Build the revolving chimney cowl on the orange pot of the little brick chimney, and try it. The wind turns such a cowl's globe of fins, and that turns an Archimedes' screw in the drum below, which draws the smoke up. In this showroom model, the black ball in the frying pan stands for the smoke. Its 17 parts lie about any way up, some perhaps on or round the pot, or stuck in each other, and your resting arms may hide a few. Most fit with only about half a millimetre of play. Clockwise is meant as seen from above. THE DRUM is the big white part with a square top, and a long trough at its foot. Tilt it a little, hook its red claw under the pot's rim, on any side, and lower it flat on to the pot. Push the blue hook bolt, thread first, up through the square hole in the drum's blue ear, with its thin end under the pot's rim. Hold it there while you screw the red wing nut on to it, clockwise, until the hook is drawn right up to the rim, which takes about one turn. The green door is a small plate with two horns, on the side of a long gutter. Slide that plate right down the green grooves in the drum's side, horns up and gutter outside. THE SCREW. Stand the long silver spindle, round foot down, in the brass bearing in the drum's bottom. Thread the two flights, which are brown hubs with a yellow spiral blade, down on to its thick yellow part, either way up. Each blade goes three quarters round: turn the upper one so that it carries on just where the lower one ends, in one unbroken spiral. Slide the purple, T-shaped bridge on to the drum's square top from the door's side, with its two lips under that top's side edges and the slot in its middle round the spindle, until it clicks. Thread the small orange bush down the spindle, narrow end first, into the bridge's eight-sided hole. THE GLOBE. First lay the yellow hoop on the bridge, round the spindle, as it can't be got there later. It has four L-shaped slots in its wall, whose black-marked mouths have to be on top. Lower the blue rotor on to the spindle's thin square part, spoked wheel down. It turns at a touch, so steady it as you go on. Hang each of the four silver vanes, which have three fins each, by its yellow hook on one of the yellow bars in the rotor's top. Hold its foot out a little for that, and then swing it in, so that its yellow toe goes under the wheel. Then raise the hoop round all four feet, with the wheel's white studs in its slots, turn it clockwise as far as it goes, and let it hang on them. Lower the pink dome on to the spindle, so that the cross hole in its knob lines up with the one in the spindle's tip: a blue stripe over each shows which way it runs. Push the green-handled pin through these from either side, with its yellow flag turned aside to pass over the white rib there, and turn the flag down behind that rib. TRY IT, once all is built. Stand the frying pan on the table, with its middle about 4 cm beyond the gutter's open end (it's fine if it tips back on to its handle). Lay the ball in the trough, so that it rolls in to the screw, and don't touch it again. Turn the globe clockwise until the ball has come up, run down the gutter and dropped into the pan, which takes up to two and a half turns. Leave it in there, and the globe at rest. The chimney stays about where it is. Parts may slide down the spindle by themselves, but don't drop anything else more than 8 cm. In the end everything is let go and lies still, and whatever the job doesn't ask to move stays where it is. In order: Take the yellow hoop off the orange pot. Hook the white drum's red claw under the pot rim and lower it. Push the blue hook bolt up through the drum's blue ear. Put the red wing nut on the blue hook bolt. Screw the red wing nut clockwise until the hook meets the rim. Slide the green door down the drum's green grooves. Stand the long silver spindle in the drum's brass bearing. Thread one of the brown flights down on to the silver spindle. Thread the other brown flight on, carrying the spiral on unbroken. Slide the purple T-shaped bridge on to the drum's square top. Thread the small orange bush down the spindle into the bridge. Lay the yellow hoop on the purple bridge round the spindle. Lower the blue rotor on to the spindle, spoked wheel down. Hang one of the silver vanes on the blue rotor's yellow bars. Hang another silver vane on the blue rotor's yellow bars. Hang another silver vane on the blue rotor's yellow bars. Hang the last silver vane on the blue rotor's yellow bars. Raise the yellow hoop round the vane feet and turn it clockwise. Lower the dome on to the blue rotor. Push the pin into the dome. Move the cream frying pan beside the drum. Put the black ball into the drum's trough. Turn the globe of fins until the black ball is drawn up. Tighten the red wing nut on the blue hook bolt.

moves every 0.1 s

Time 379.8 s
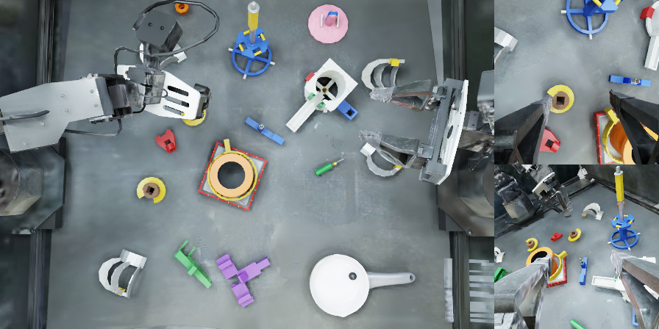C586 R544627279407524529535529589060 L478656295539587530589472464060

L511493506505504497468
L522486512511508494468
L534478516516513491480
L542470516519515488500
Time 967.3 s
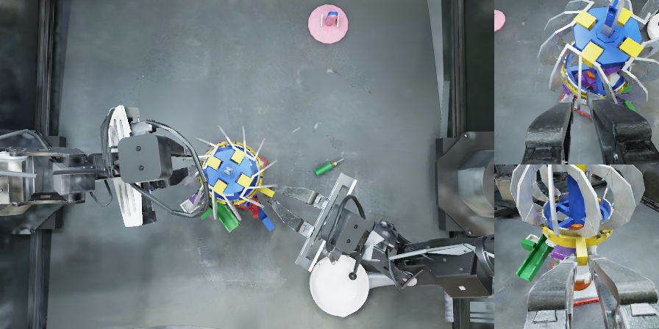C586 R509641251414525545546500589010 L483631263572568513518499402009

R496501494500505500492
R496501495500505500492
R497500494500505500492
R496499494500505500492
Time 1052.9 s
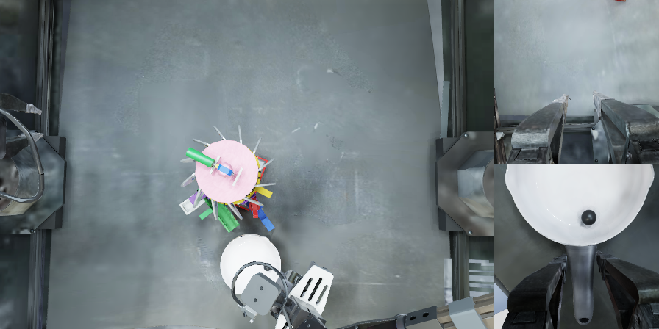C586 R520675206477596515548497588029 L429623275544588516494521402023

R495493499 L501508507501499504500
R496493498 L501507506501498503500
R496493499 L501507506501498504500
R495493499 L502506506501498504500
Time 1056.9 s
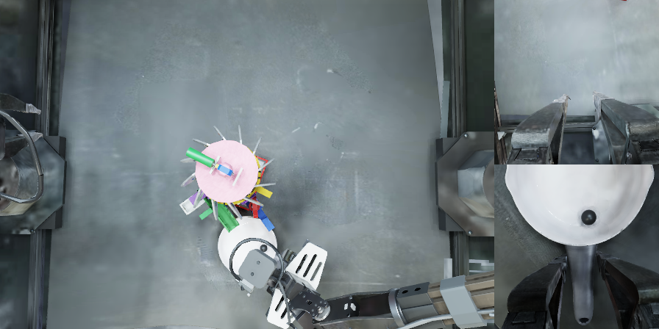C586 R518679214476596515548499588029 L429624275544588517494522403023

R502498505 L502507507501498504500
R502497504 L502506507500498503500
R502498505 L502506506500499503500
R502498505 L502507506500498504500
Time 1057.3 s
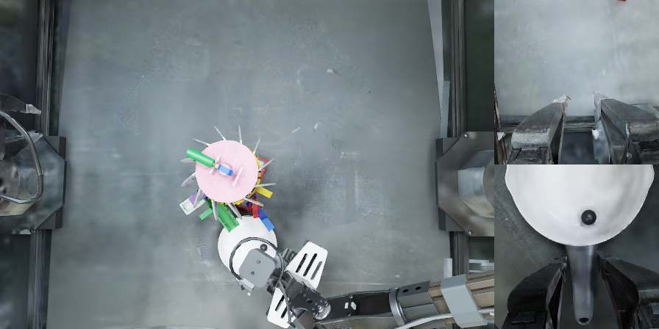C586 R518679214476596515548499588029 L429624275545588517494522403023

R502498504 L502507507501498504500
R502498505 L502507507501498504500
R502498505 L502507506500498504500
R501498503 L502507506500498504500
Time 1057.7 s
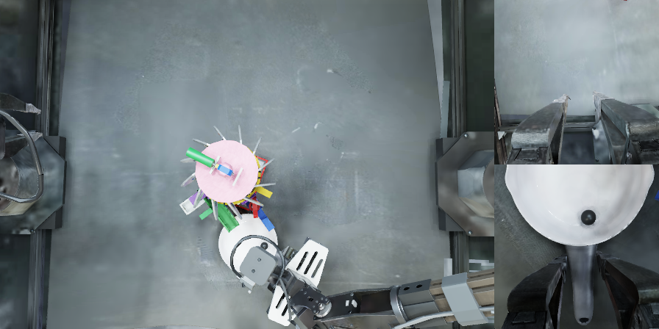C586 R518679216476596515548498588029 L429624275544588517494522403023

R500498501 L502507506500498504500
R500498499 L503506506501498503500
R500498499 L502507506500499504500
R501498498 L502507506500499504500
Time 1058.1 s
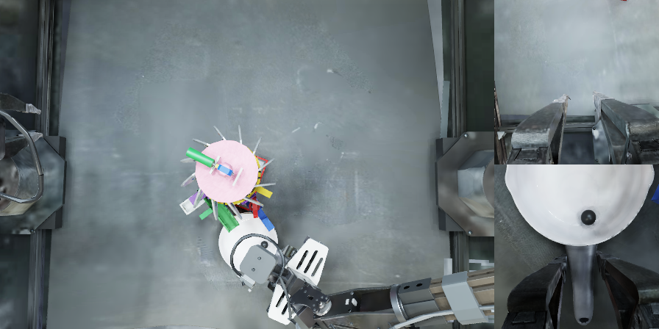C586 R518679216476596515548498588029 L429624275544588517494522403023

R501498499 L502507507500498504500
R500498498 L502507507501498504500
R500498498 L502507507501498504500
R500498498 L502507507501498504500
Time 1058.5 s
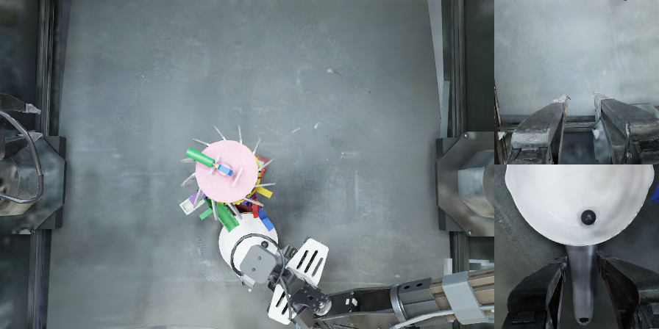C586 R518679216476596515548498588029 L429624275544588517494522403023

R500498499 L502507506500498504500
R501498498 L502507506500498503500
R500497498 L502507506500498504500
R500497498 L502506507500498504500
R500498498 L502507506501498504500
R500498498 L502507506501498504500
R500498498 L502507507501498504500
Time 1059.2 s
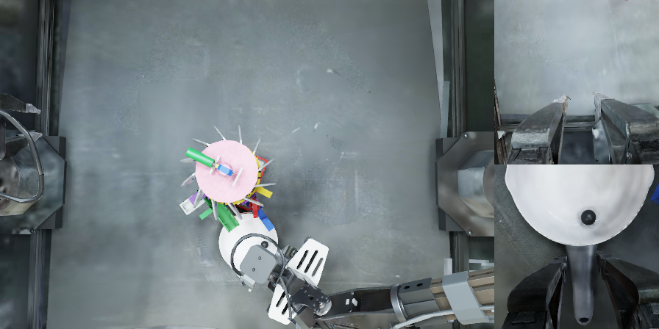C586 R518679216476596515548498588029 L429624275544588517494522403023

R499498498 L502507506500499503500
R500498498 L502507506500499503500
R500498499 L502507507501498504500
L502506507501498504500
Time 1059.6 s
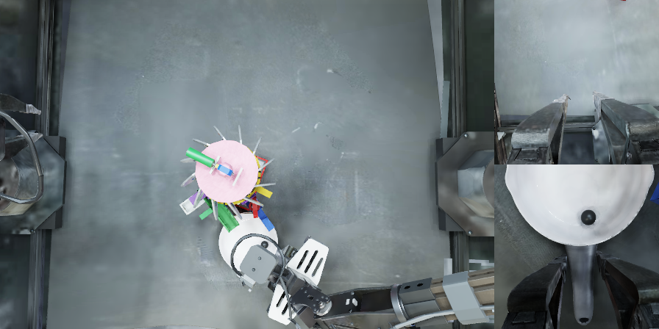C586 R518679216476596515548498588029 L429624275544588517494522403023

L502507507501498504500
R500499498 L503507506500498503500
L503507506500498503500
R501502498 L502507506500498504500
R501505499500500499490 L502507507501499504500
R501504500 L502506507501499504500
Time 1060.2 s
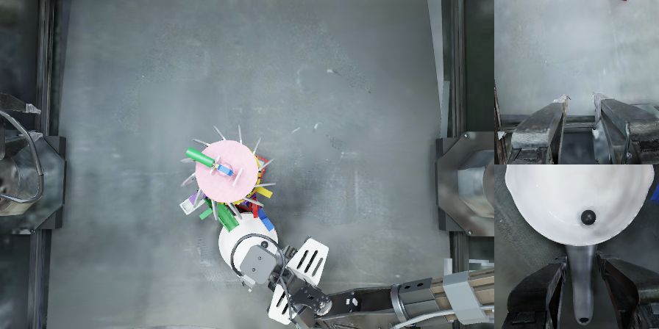C586 R518679216476596515548498588029 L429624275544588517494522403023

R501504499 L502507506500498504500
R501503499500500499514 L502507506500498504500
R501503499500501499514 L502507506500498504500
R501504499500500499512 L502506507501498504500
R500504499 L502506507501498504500
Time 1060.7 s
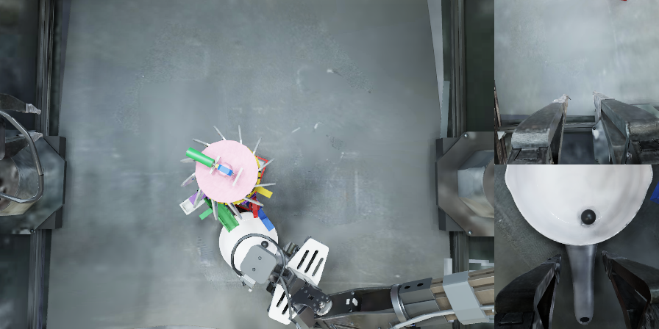C586 R519679216476596515548498588042 L429624275544588517494522403023

R500503499 L502507507500498504500
R500503499 L502506506500499503500
R500503499 L502507506500498504500
R500504499 L502507507501498504500
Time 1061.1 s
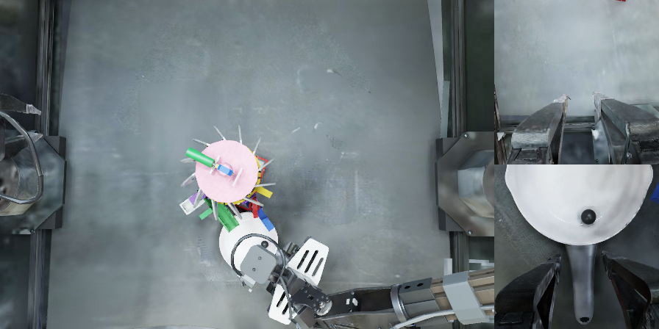C586 R519679216476596515548498588042 L429624274545588517494522403023

R499504499 L502507507501498504500
R500504498 L502507507501498504500
R499504499 L502507506500499504500
R500503499 L502507506500499504500
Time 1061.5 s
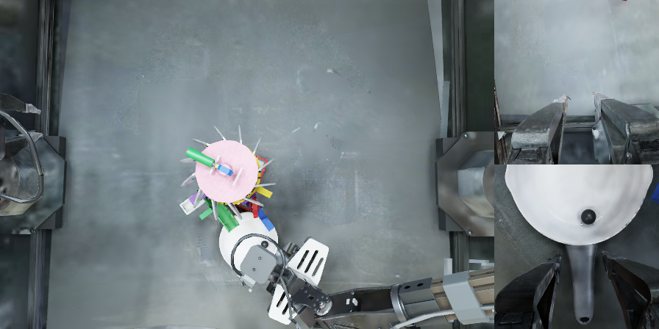C586 R519679216476596515548498588042 L429624275544588517494522403023

R500503499 L502507506500498504500
R500504499 L502507507501498504500
R500504499 L502506507501498504500
R500503499 L502506507501498504500
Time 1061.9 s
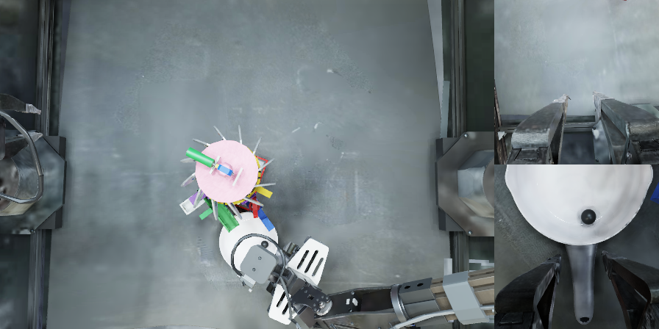C586 R519679216476596515548498588042 L429624275544588517494522403023

R500504499 L502507507500498504500
R501504499 L502507507500498503500
R501504499 L502507506500498504500
R500504499 L502507507501498504500
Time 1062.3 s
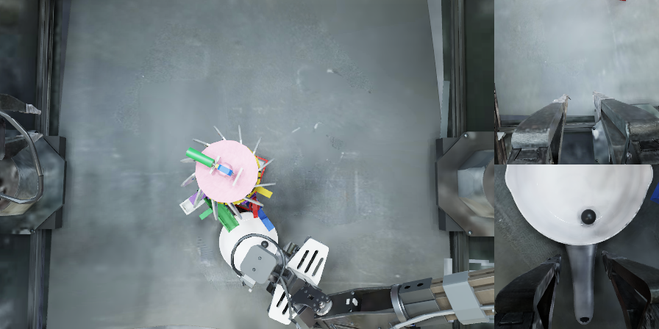C586 R519679216476596515548498588042 L429624275544588517494522403024

R500504499 L502507507501498504500
R500503499 L502507506500498504500
R500503499 L502507506500498504500
R500503499 L502507506500498504500
R500503499 L502507506500498504500
R500503499 L502507507500498504500
R500503499 L502506507501498504500
R500503500 L502507506501498504500
R500503499 L502507506501499504500
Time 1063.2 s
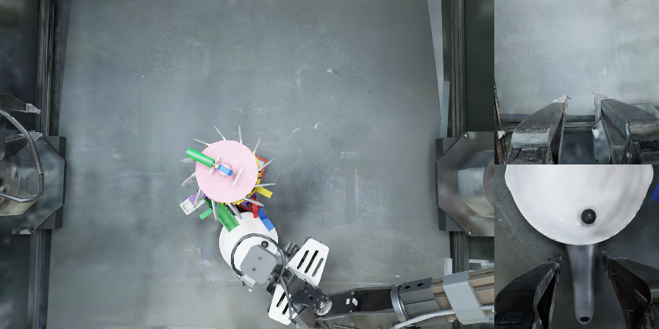C586 R519679216476596515548498588042 L429624275544588517494522403024

R500503499 L502506506500499504500
R500503500 L503506507500499503500
R500503500 L502508506500498504500
R500503499 L502507507501497504500
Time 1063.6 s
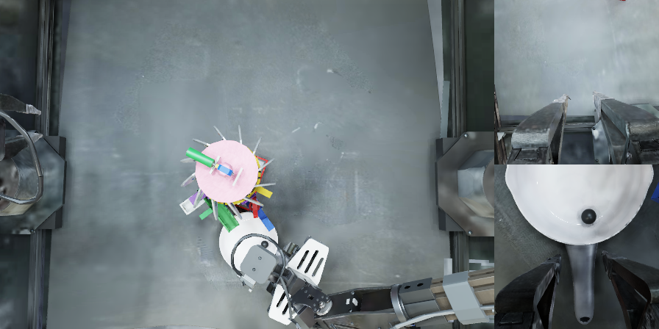C586 R519679216476596515548498588042 L429624274545588516493522403024

R500503500 L502507507501498504500
R500503500 L502507506500499504500
R501504499 L502507507500498504500
R500504500 L502506507501498504500
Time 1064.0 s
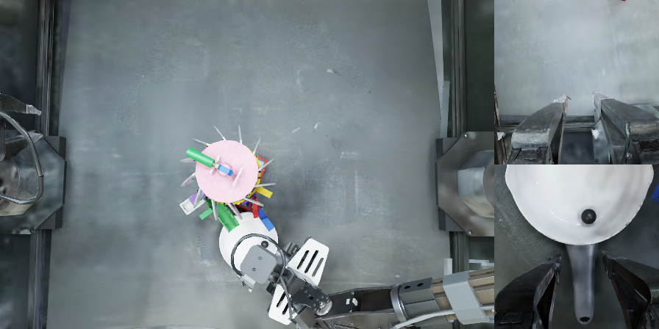C586 R519679216476596515548498588042 L429624274544588517494522403024

R500504499 L502506507501498504500
R500503500 L502507507500498504500
R500503499 L502507507500498504500
R500503499 L502506507500498503500
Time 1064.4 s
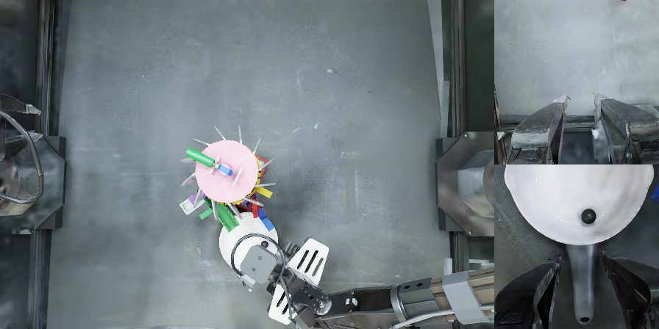C586 R519679216476596515548498588042 L429624274544588517494522403024

R499503499 L502507507501498504500
R499502500 L502507508501498504500
R500503500 L502507507501498504500
R500502500 L502506507501498503500
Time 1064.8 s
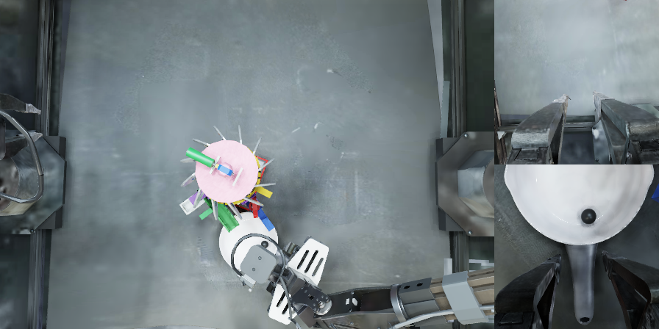C586 R519679216476596515548498588042 L429624275544588517494522403024

R499502500 L502507506500498504500
R501491496499500500500 L518504501500502506500
R502479494499500501500 L533500497500505507500
R504468494 L548498488501509508500
R504461493498498503500 L554500482503510509500
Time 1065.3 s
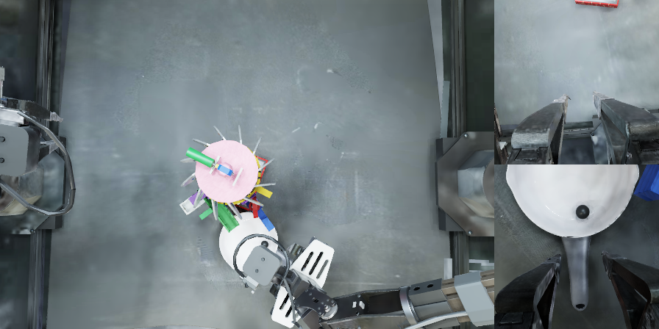C586 R520675216477596515549498587042 L436623272541590513488520403024

R511457495498496502500 L559504472504510508500
R516455499498496502500 L561506464505511507500
R524450505497495502500 L558510455507511506500
R531449510496493501500 L555512449507511505500
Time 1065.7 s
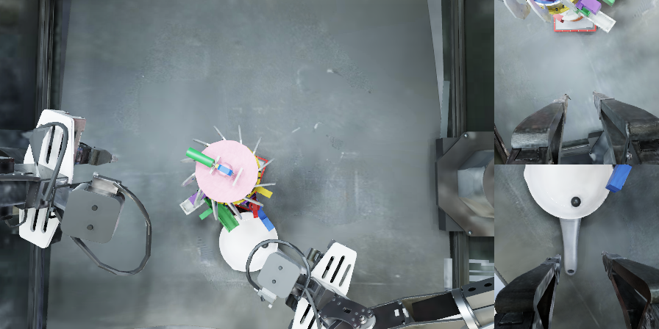C586 R526657217474596511543502590042 L457624256534594510471521407024

R539449514495492502500 L550515444508511503500
R544451516495491502500 L545517441508511503500
R548456518495490503500 L541519441508510501500
R551460519495490503500 L539521443507508501500
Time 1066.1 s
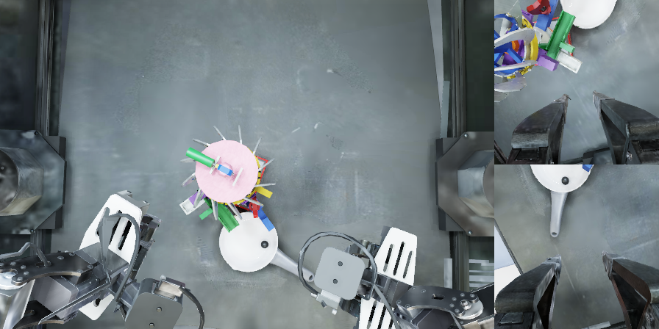C586 R539640221469595502533508594042 L469629237531594511459524412024

R553468518495489503500 L542526452507506502500
R554474518496489502500 L545529459507504503500
R550482516496489503500 L551536474507501504500
R547488514496490502500 L555541483507499505500
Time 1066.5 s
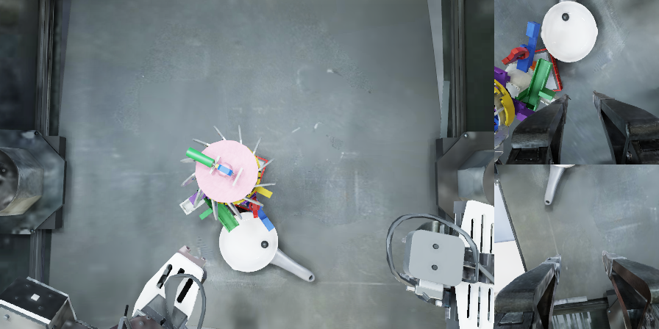C586 R560627228463592490516517597042 L484640220526595515452526416024

R541495511497490502500 L556547495506497506500
R537499510498491501500 L555551502506497506500
R530502507498492501500 L550551510505496505500
R526504505499493501500 L545551512504497505500
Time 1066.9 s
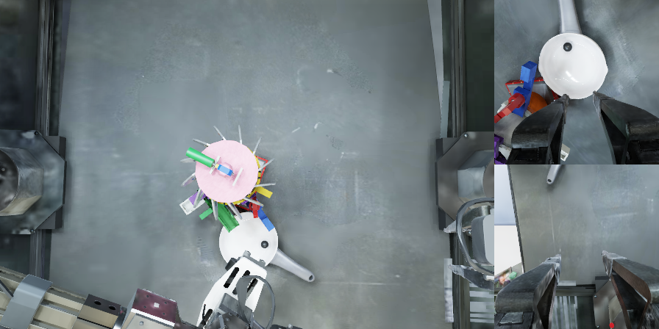C586 R571624232460590483505520598042 L499655218518597519452525416024

R515505503500496499500 L536546512503498504500
R506506500 L528541514503498502500
R501506498501499497500 L519532512503498501500
R499505498 L515525511503499500500
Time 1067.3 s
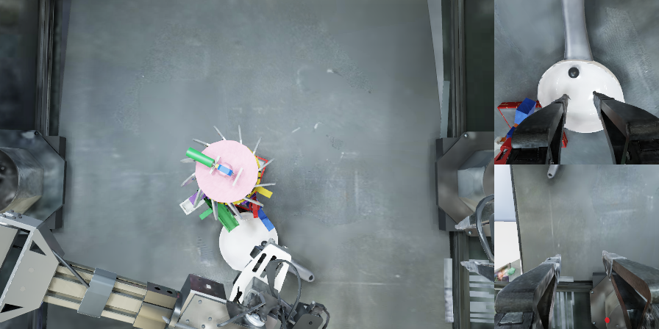C586 R575624233458589481502521598042 L508670221511597521452523416024

R499506498 L511515509
R499506498501500497500 L508507507502500498500
R499506498501500497500 L508501507502499497500
R498505497 L507501507502499498500
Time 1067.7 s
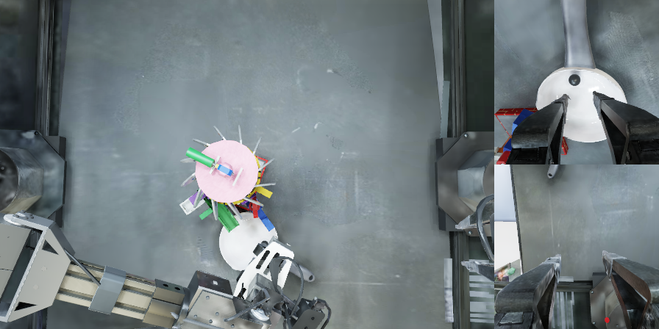C586 R575624233458589481502521598042 L509673221511597520452523416024

R499505498 L506501507502500498500
R499506498501499497500 L506500507503499498500
R499505497 L506501507503499498500
R499506498501500497500 L506500507502500498500
R499506498501500497500 L506501507502500498500
R499506498501500497500 L505501506502499498500
R498506498501499497500 L505501508503499498500
R498506497501500497500 L505501508503499498500
R498506498501500497500 L505501507503499498500
R498506497501500497500 L505501507503500498500
R499506498501500497500 L505501507
R499507497501499497500 L505501507
R499506497500499497500 L505501507
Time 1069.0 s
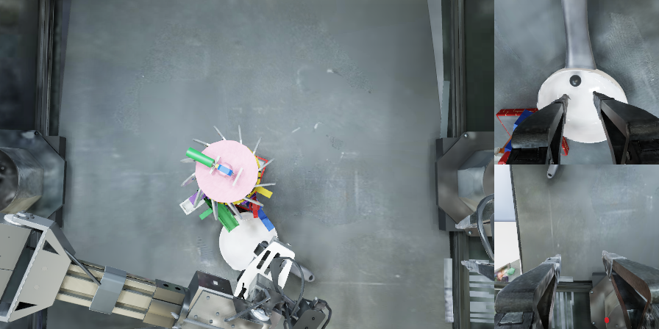C586 R576624233458589481501521598042 L509673221512597521451524416024

R499506498500500497500 L505501507
R498505498501500497500 L505501507
R497505498 L503502505
R498506498501500497500 L502501504
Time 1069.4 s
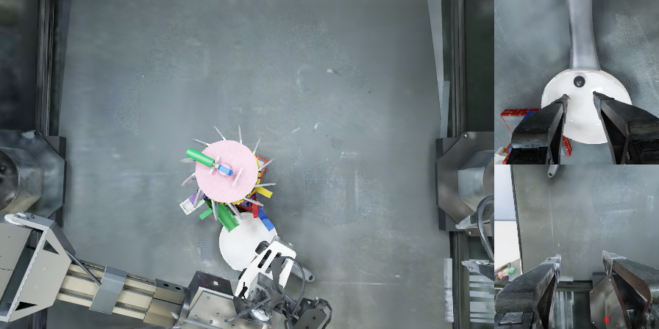C586 R576624233458589481501521598042 L510673222513597522451526416024

R498506498501500497500 L501502504
R498506498501500497500 L501501504
R498505498501500497500 L501502503
R498505498501500497500 L501502504
R497505498501500497500 L501506505501498500500
R498505497501500497500 L501510506
R498505498 L501513507
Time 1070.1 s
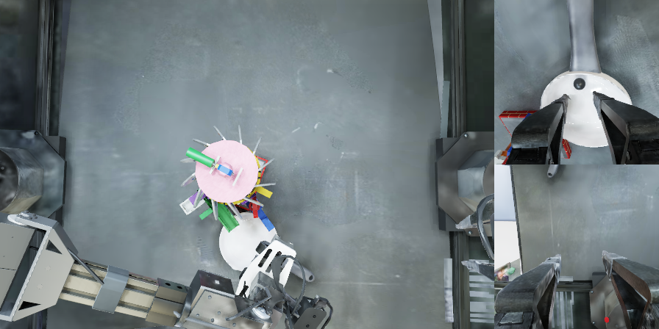C586 R576624233458589481501521598042 L511674222513597522452526416024

R497505498 L501514506
R498505497 L501514507
R498505497501500497500 L500514507
R498505497501499497500 L500512506
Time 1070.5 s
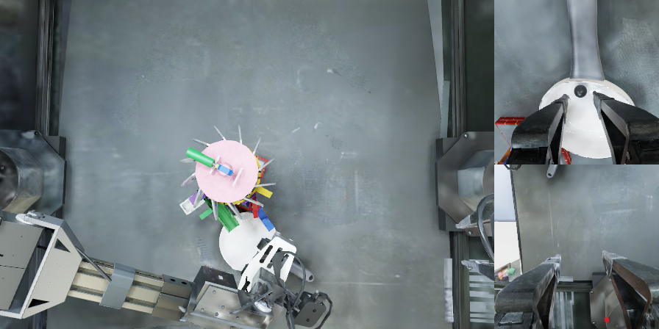C586 R576624233458589481502521598042 L511677223513597522452526416024

R498505497501499497500 L500511506
R498505497 L500511506
R498505498501500497500 L500512506
R498505498501500497500 L500510506
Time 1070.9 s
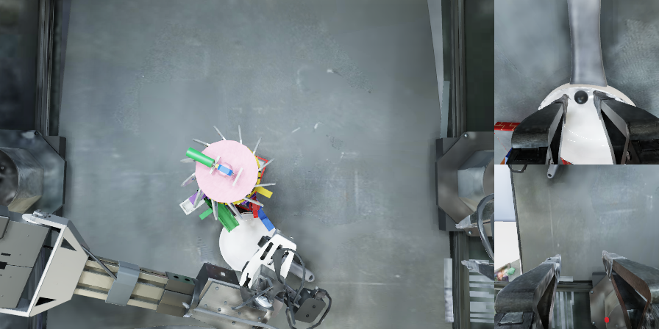C586 R576624233458589481502521598042 L512681224513597522452526416024

R498505498501500497500 L499506504
R498505497 L499504505
R498505497 L499504504501499501476
R498505497 L499504504501499501476
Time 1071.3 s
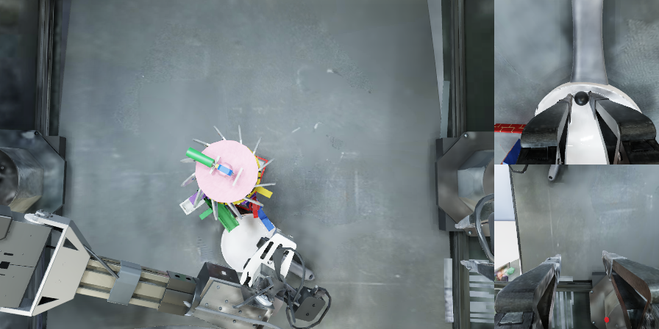C586 R576624233459589482502521598042 L512681224513597522452526416014

R498504497 L499502504501499501487
R498504497 L499502504501499501487
R499504497 L500502504501499501487
R499504497 L500502503
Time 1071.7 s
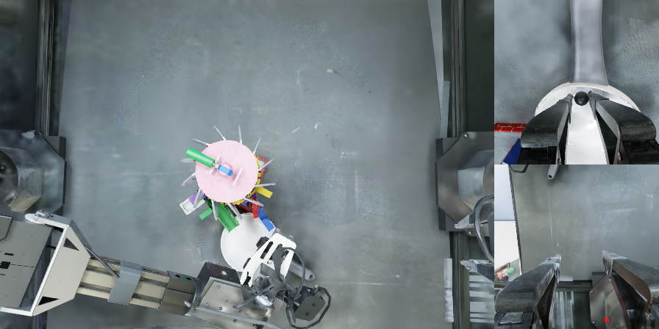C586 R576624233459589482502521598042 L511681224512597522452526416014

R499504497 L500502503
R498504497 L500503503
R498504498 L501502503
R498503497 L500502503
R498503498 L500503503
R498504498 L501503504
R498504498 L500503503
R498503498 L500502504
R498504498 L501502503
R498504498 L501502503
R498503498 L500503503
R498503498 L500502503
R498503498 L500502503
R498504498 L500502503
R498504498 L501502503
R498504498 L500502503
R498504498 L500502503
R498504498 L500502503
R498504498 L500503503
R498503498 L500502503
R498504498 L500503504
R498504498 L500503503
R498504498 L501502503
R498502498 L500503503
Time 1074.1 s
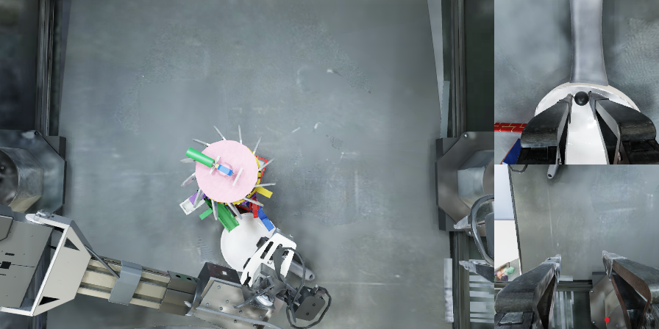C586 R575625233460590482502521598042 L511681224512597523452526416014

R499502499 L500502503
R499502498 L501502503
R499502498 L499489500500500499490
R499502499 L499476496
R499502498 L493466493
R499502498 L490457491500502499490
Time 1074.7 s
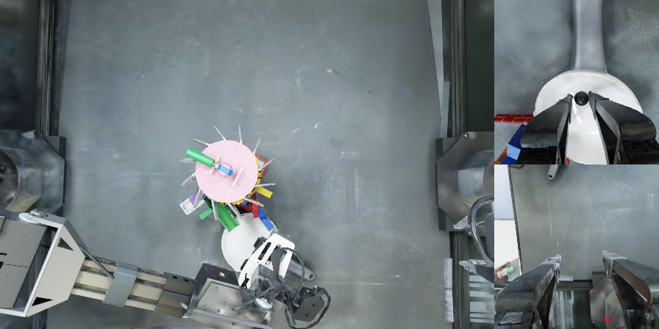C586 R575625233460590482502521598042 L510679224510597523453525415014

R499502498 L483451488500503499490
R499502499 L474451488501505500490
R499502499 L464448490501506501490
R499502499 L456448492501507502490
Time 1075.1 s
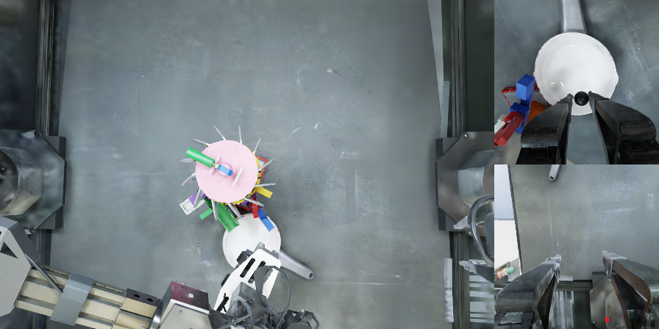C586 R575625233460590482502521598042 L502664221510597523449525418014

R499502499 L449450496501508502490
R499502498 L444453499501508503490
R499502499 L443459505501506502490
R499502499 L444462511501504501490
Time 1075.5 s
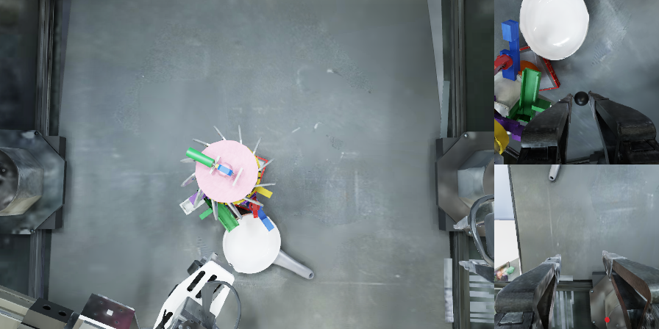C586 R575625233460590482502521598042 L482646221509597523441523422014

R499502499 L452468522500499498490
R499502498 L459474530499494496490
R499502499 L468479539498487492490
R499502498 L475484545496481490490
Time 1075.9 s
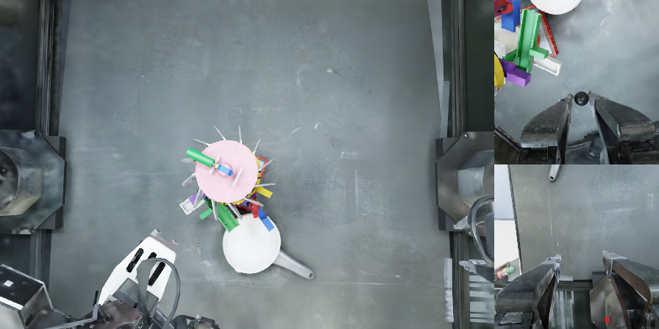C586 R575625233460590482502521598042 L468636231513597521450524417014

R499502498 L480488551495476487490
R499502499 L481491553495474485490
R499502498 L479495551495473485490
R499502498 L478498549495473485490
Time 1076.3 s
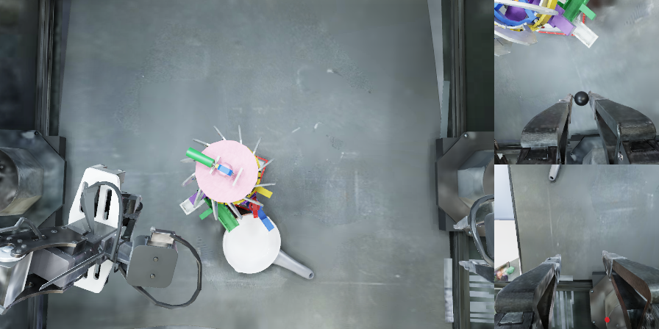C586 R575625233460590482502521598042 L462632246523596519479524405014

R499502498 L477501546495473485490
R499502498 L476504544495473485490
R499502499 L477506540495475484490
R499502498 L478509537496476484490
